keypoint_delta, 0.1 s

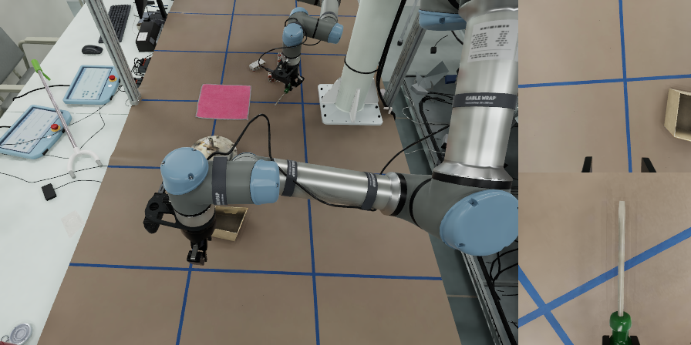R 135 950 1173, 4 98 20, -86 -7 51, 23. L -134 712 288, -4 100 -3, 11 4 99, 50. Camera 1002, 0 81 58, 100 0 0

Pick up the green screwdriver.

R499498501480498510519501488 L499498500499500496500501505
